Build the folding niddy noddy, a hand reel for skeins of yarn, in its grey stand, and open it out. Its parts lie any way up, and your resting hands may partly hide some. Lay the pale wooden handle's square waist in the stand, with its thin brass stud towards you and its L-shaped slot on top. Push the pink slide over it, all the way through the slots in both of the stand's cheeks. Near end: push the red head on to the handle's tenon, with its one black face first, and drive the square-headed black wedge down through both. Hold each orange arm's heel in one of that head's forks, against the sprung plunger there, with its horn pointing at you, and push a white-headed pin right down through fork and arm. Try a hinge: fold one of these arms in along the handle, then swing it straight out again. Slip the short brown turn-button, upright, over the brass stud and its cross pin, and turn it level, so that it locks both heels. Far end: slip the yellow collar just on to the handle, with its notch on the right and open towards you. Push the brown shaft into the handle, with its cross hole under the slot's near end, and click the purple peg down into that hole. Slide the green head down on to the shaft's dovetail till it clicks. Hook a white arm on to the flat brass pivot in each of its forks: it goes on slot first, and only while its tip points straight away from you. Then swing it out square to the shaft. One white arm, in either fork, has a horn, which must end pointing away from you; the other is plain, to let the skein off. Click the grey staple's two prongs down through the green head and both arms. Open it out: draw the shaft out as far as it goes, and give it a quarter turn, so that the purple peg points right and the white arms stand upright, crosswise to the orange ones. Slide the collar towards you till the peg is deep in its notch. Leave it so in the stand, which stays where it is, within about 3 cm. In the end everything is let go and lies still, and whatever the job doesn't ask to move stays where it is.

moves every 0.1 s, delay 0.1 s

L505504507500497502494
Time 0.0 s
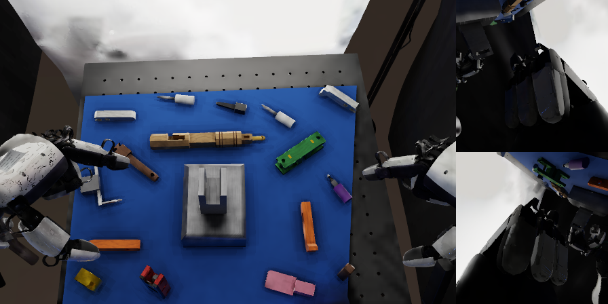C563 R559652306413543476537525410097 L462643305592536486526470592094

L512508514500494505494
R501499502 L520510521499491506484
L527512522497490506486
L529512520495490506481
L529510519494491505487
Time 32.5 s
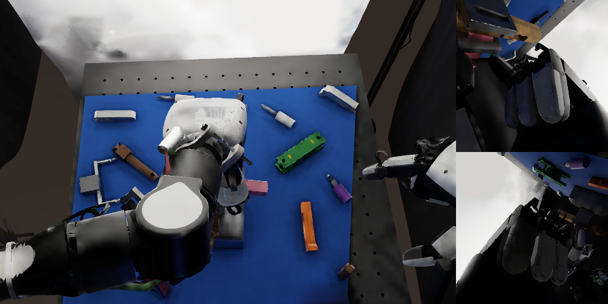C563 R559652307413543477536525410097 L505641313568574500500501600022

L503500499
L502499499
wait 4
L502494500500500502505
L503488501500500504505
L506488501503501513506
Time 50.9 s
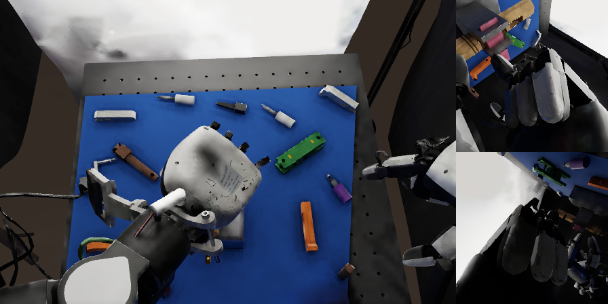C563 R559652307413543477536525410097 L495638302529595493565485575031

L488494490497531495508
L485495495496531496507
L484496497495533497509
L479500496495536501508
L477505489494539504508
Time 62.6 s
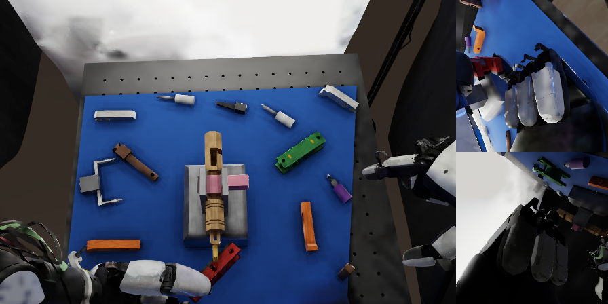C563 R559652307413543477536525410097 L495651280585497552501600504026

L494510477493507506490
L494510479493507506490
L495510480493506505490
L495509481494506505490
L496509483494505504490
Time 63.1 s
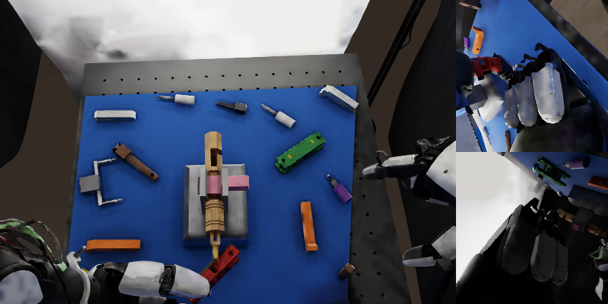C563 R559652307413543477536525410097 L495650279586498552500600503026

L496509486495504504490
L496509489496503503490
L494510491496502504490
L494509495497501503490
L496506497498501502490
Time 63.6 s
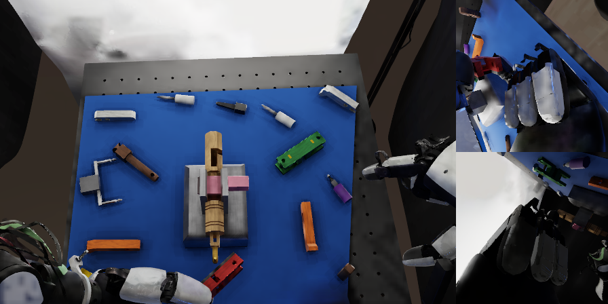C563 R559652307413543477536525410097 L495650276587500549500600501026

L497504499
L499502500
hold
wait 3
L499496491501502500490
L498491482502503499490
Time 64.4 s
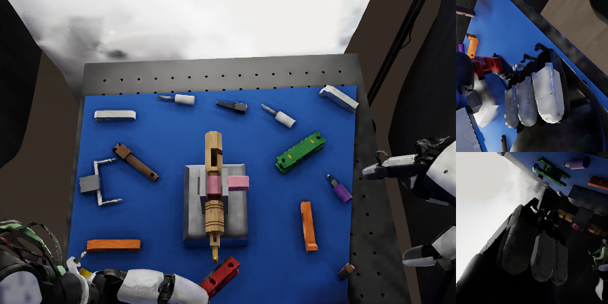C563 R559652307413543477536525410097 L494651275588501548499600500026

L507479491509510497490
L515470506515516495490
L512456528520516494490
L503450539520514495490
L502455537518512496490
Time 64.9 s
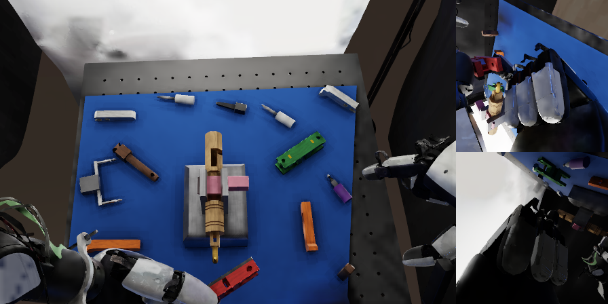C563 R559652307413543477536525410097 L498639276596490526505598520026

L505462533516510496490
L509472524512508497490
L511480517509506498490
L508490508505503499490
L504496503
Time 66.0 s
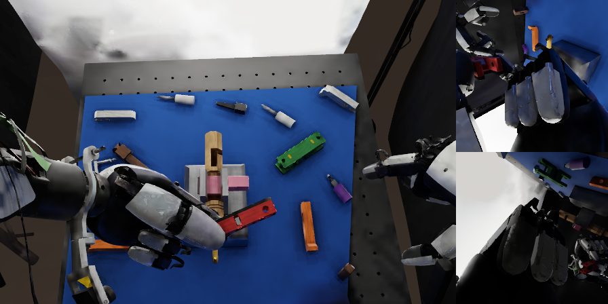C563 R559652307411540478533523408096 L500624289598482508514590540025

R477482496481518514493
R475483495479519516488
R474485492477519517491
R474491492476518518486
R473494492476518519490
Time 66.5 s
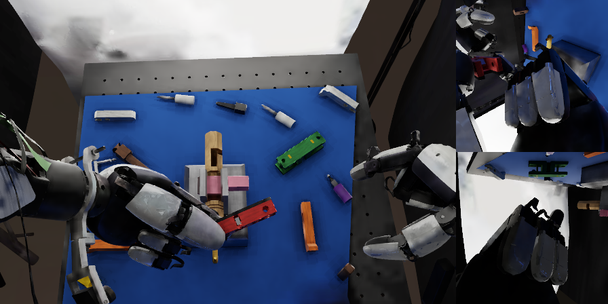C563 R548645305401512499500492400079 L500624289598482508514590540025

R473496494477518520486
R472496495478518521490
R472493497479518522487
R470490497480518523491
R471484496482518524488
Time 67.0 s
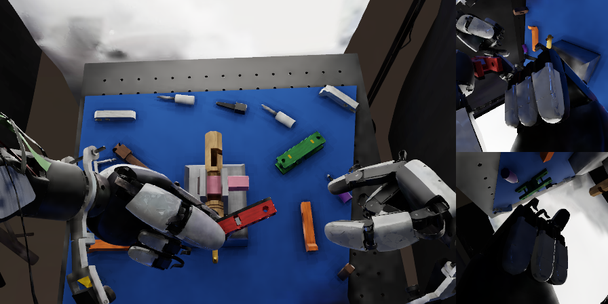C563 R537642304407485534477452415060 L500624289598482508514590540025

R472479495483519525491
R475477491483519524492
R477475488482519524495
R477474480481518523500
R477474474480517522500
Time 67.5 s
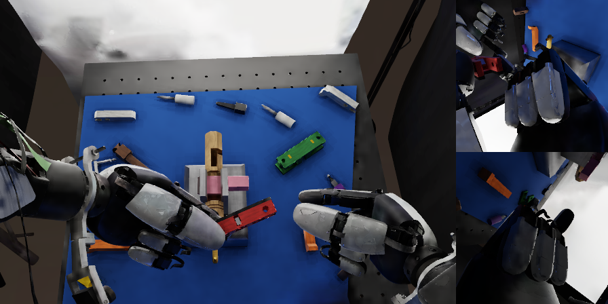C563 R526633300435469569479419445046 L500624289598482508514590540025

R478477470481513519500
R480480469482510516500
R482485476486507511500
R483489483491504508500
R490493491496502504500
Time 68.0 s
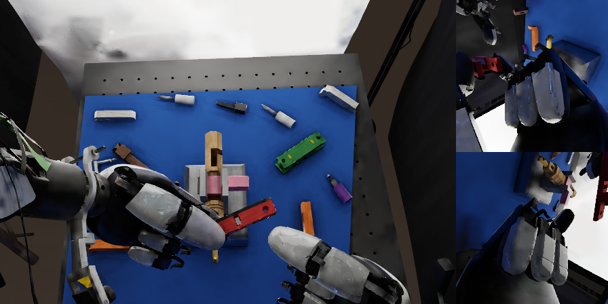C563 R517625288457480588494403475046 L500624289598482508514590540025

R495498496
R498499499
hold
hold
hold
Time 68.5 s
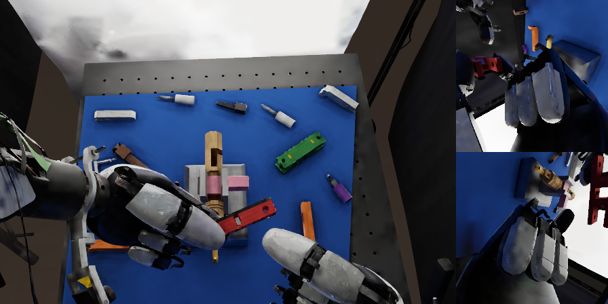C563 R516624287459481589496403478046 L500624289598482508514590540025

hold
R494500508
R488500516
R484499517501501500500
R484498514
R485499508
R486498506
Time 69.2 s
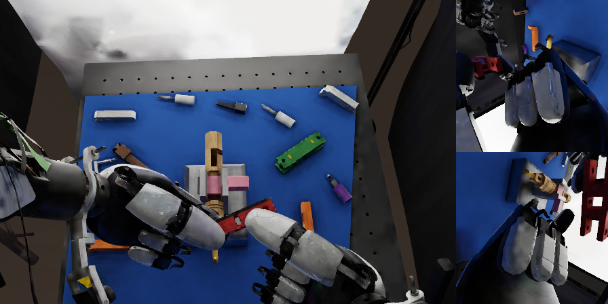C563 R511624292460481590495403477046 L500624289598482508514590540025

R492499504500499500460
R496500502500499500460
R499500501500500500473
R500500501500500501482
R499500500500500501482
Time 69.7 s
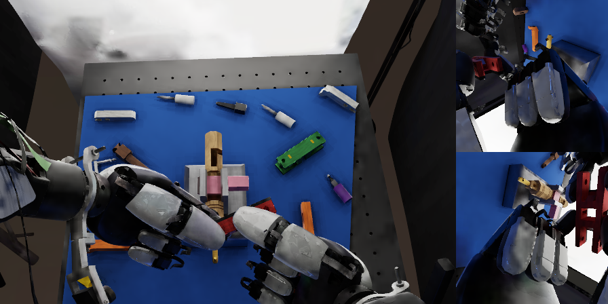C563 R508623293459481589495403477024 L500624289598482507514590541025

R500500500500500500482
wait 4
L499500500500500500521
L500500500500500500521
L500500500500500500517
L500500500500500500510
L500500500500500500507
L500500500500500500505
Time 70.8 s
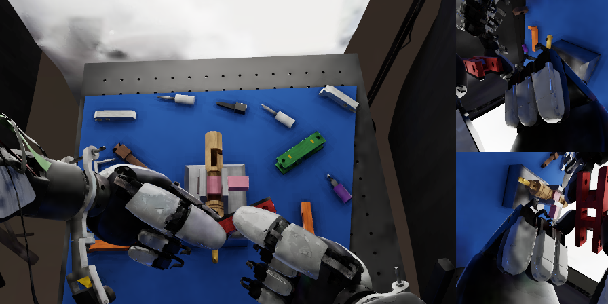C563 R508623293459481589495403477024 L500624289598482508514590541034

L500500500500500500505
hold
L491500504
L483500507
L476500512
L472500515
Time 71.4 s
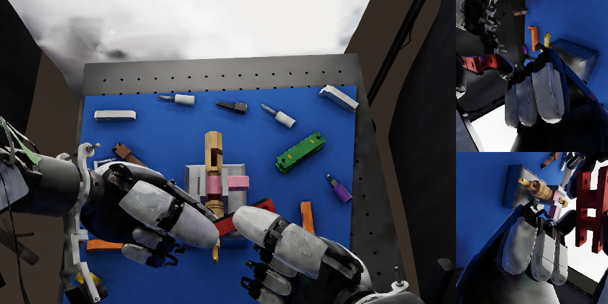C563 R508623293459481589495403477024 L497624289598481505515590541036

L476500514499497501500
L481500511499497501500
L489500505
L495500503
hold
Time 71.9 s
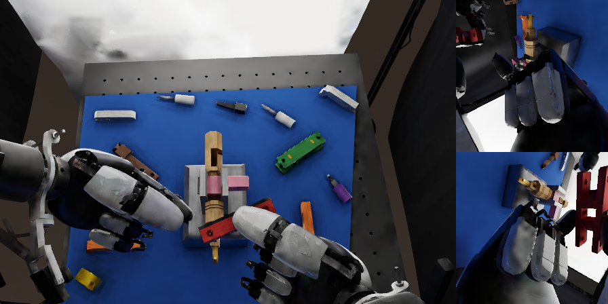C563 R508623293459481589495403477024 L489624293598482508513591540036

hold
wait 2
R495511503498505500490 L500494502495497496500
R489521506496509500490 L500488504490493493500
R478529490495514499490 L500479507483488489500
R471531474494518499490 L498473508479485486500
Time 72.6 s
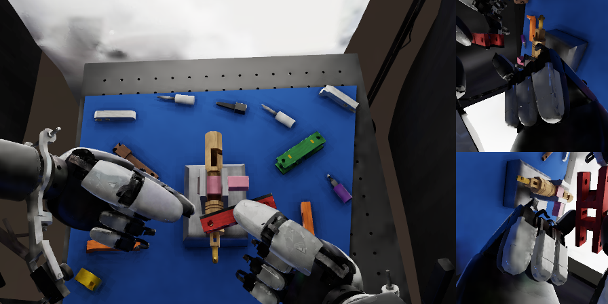C563 R509627297473483595494402481024 L490620295596476516518593532036

R470535452491513502490 L498469508477484483500
R473539439489510506490 L498469508475484482500
R482542454489503507490 L498473507477486485500
R487541474489498508490 L498477506481488487500
R496524500494499505490 L499482504487491490500
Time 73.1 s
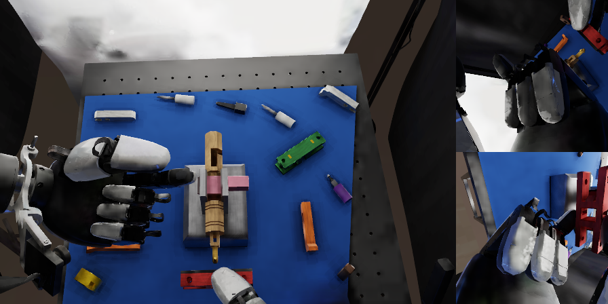C563 R502644280495497600499400497024 L489605299577463552541591503036

R501510514 L499488503491494493500
R502501514 L499494501495497496500
R502499508
R500499502
hold
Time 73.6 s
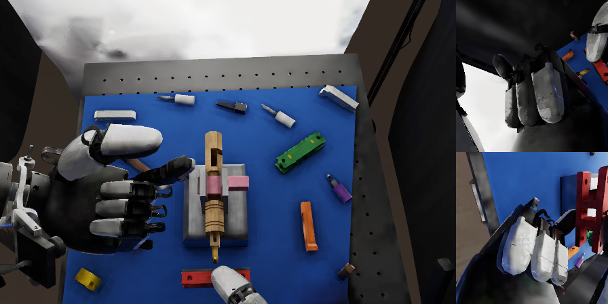C563 R502649282496501600501400501024 L489600300570463562550587496036

hold
R499498503499500501490
R499498506
R500498507
R501499508
R501500507
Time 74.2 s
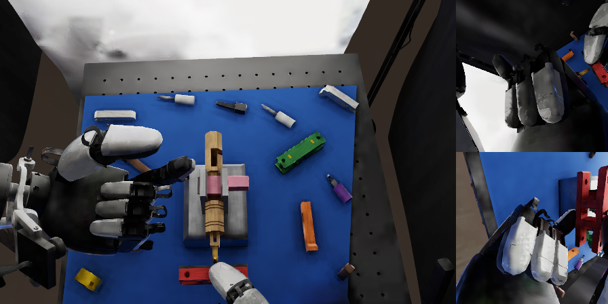C563 R501648284495502600502400502024 L489600300570463562550587496036

R501499507
R502499509
R502498511
R502499508
R502498505
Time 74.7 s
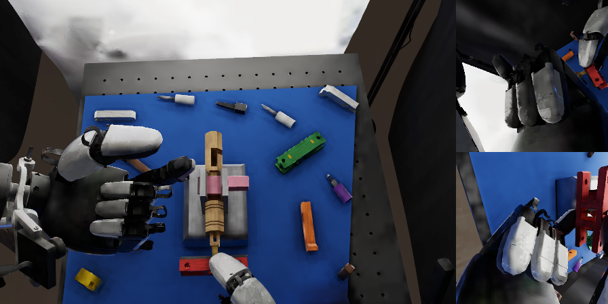C563 R501648287495502600501400502024 L489600300570463562550587496036

R501499502
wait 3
R500499504
R499499507502499501490
R500500507
R502501506500500500490
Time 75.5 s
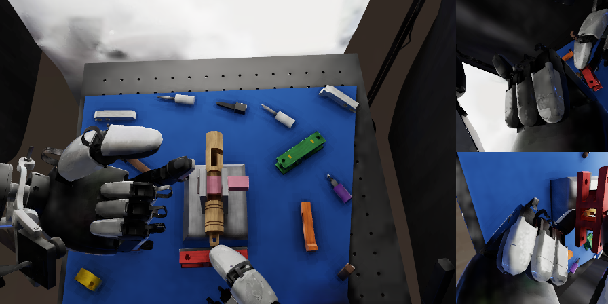C563 R501648289495501600502400501024 L489600300570463562550587496036

R501501505
R502501506
R502500508
R502499511
R502499510
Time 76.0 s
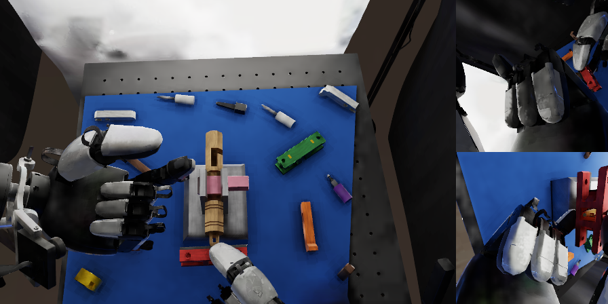C563 R501648289493503600502400503024 L489600300570463562550587496036

R503498510
R502498510
R503498510
R503498509
R502498509
R502498509
R502498509
R502498509
R502498509
R502498509
R502498509
R502498509
R502499506503502500490
R502499503503502500490
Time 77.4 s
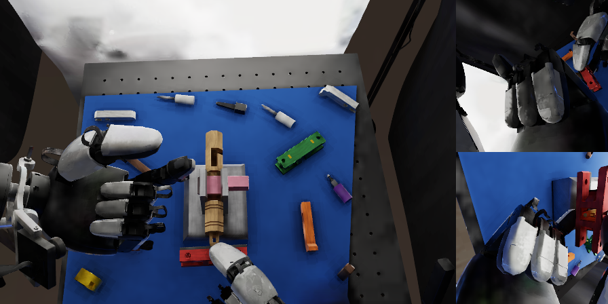C563 R501648289493504600502400504024 L489600300570463562550587496036

R501499502504502500490
R502500501503502500490
R501499503503502500490
R500499506
R501499509
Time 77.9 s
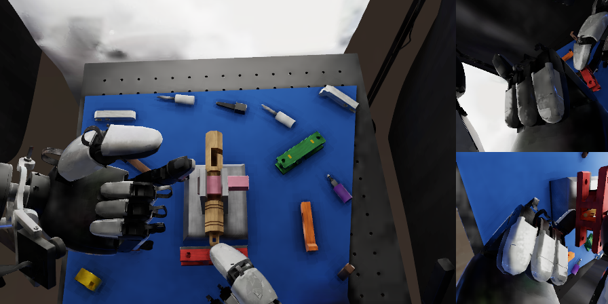C563 R501648289495501600504400501024 L489600300569463562550587496036

R502499512
R502499512
R503499512
R503499511502502499490
R503498511503502499490
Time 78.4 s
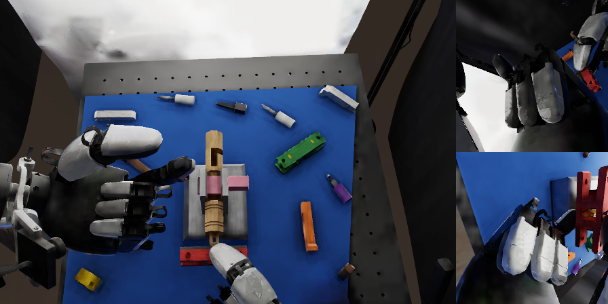C563 R501649289495502600503400502024 L489600300569463562550587496036

R503498511503502499490
R502498511503502500490
R502498511503501500490
R502498511503501500490
R503498511503502500490
R503498511503502500490
R503498511503502499490
R502498511503501499490
R502498511503501500490
R501499505
R500500499
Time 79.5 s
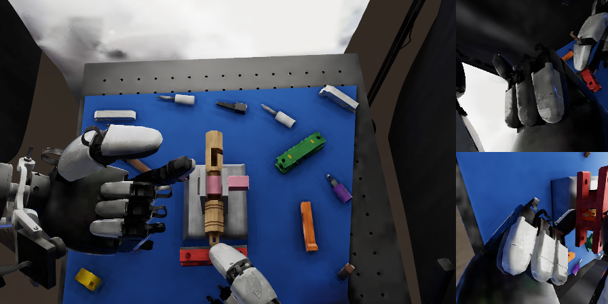C563 R501649289495502600503400502024 L489600300569463562550587496036

R499500495
R498500492501499499490
R498501494
R498501496
R499501497
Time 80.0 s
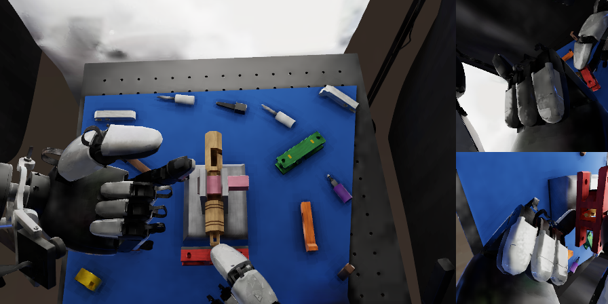C563 R501648289497499600503400499024 L489600300569463562550587496036

R499501498
R499501498
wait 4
R500500502
R501500506499501500490
R502500506
R501499503
R501498504
R501499506
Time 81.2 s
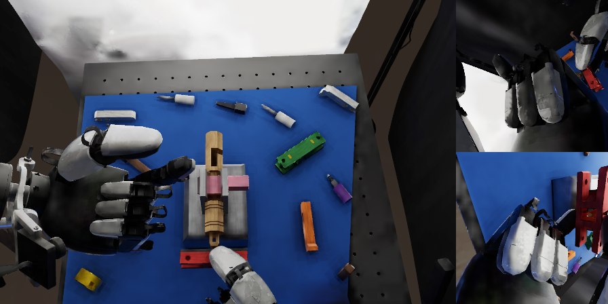C563 R501649289496500600502400501024 L489600300569463562550587496036

R501499507
R501498508
R501498508
R502497510
R502497510
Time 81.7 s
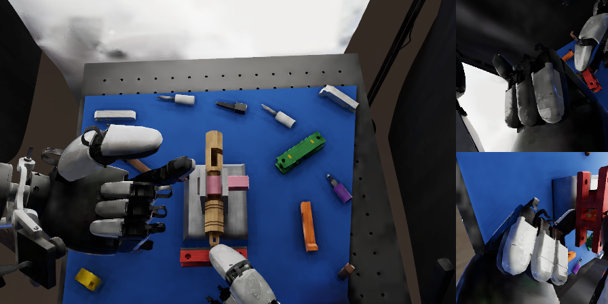C563 R501649289496502600502400502024 L489600300569463562550587496036

R502496510
R502496510
R502497510
R502497509
R502496509
R502496509
R502497509
R502497509
R502497509
R502497509
R502497509
R502497509
R501498503
R500498498
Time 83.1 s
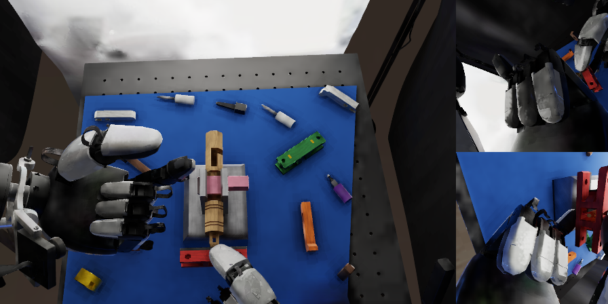C563 R501649289495502600502400503024 L489600300569463562550587496036

R499499495
R499499493
R500500494
R500501496
R500501497
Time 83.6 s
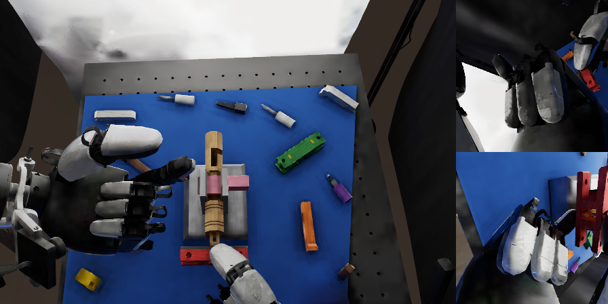C563 R501648289497499600503400499024 L489600300569463562550587496036

R499501497
R499501497
R499501497
R500501497
R500501498
hold
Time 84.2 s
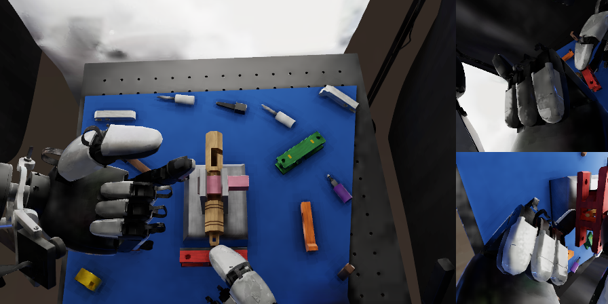C563 R501648289497499600503400499024 L489600300569463562550587496036

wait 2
R501499503
R501499506
R502499507
R502499507
R502498508
R502498508
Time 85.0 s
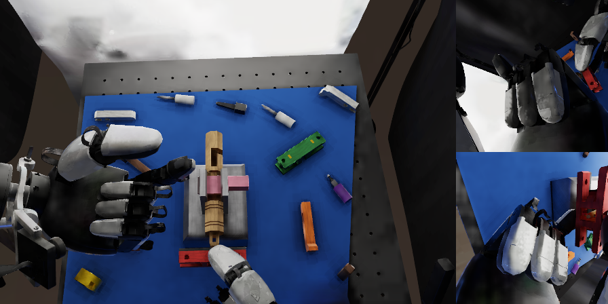C563 R501649289496500600502400500024 L489600300569463562550587496036

R502498508
R502498509
R502498507
R503498506
R502498506
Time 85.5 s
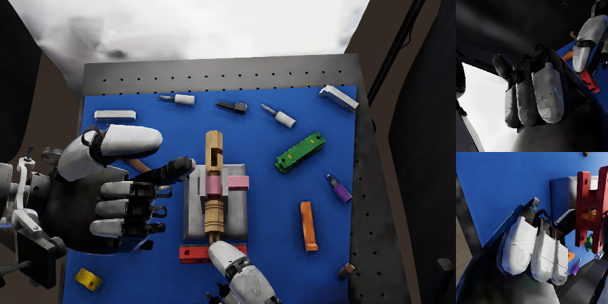C563 R501649290496501600502400501024 L489600300569463562550587496036

R502498506
R502498506
R502498506
R502498506
R502498505
R502498505
R502498505
R502498505
R502498505
R502498505
R502498505
R502498505
R502498505
R501498505
R504497503502501499490
R506496501503502499490
R503497503
R498500504501499500490
R498500503
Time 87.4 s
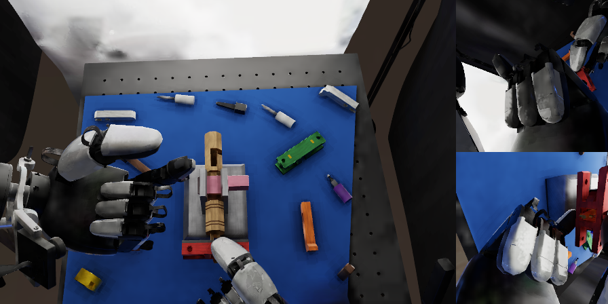C563 R501648292497499600502400499024 L489600300569463562550587496036

hold
R499500497
R499500497
R499500497
R499500497
hold
R501500503499500500490
R502499508498500500490
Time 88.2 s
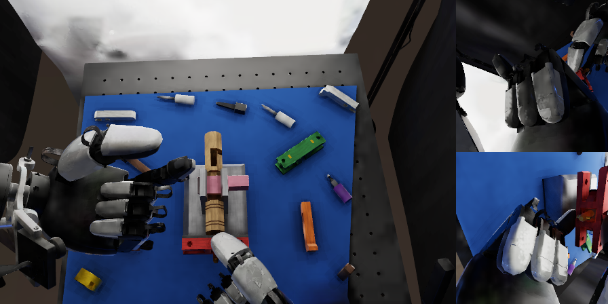C563 R501648293496499600502400499024 L489600300569463562550587496036

R503499510
R503498511498500500490
R502498508
R503498505
R502498505
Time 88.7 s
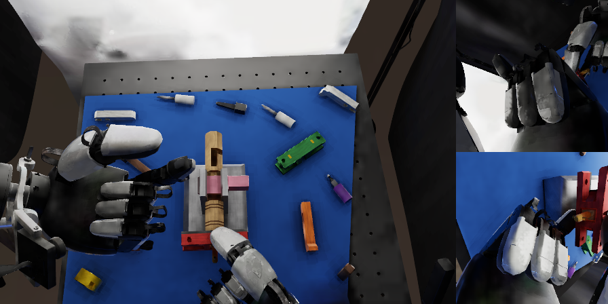C563 R501648294494503600502400503024 L489600300569463562550587496036

R502498505
R500500502501501500521
R499502499501501500521
R499502499501501500516
R498502497500500499509
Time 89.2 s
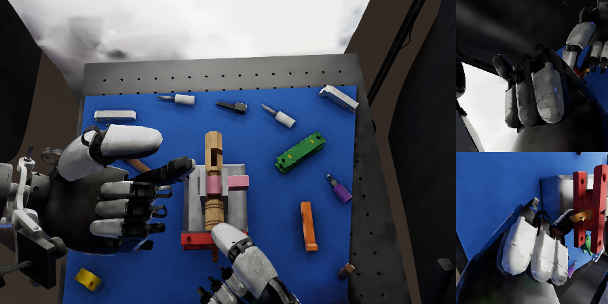C563 R502648296496501600503400502029 L489600300569463562550587496036

R498502497500499499506
R498502497500499500505
R498502497
R498502497
R499502497
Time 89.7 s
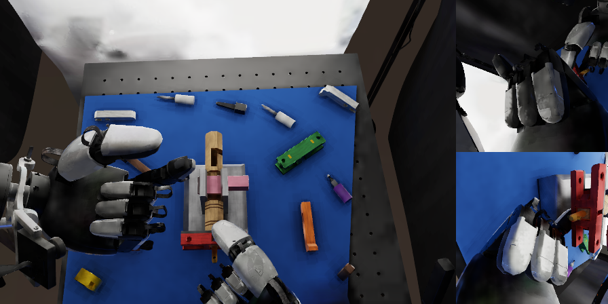C563 R502648296496500600502400500033 L489600300569463562550587496036

R499501498
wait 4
R499501498501501499500
R499502496502501498500
R498502496501500498465
R498502497500500499465
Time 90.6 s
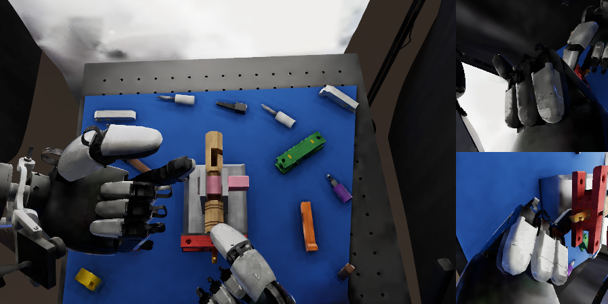C563 R501648295497499600501400499029 L489600300569463562550587496036

R499501499500500500482
R499500499500500500482
R500500500500500500482
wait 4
R502498505500500501490
R502496509499500502490
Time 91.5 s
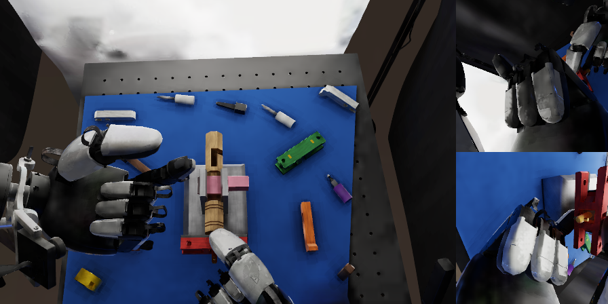C563 R501649294497499600500400499024 L489600300569463562550587496036

R502497507
R502497506
R502497505
R502497505
R502498505
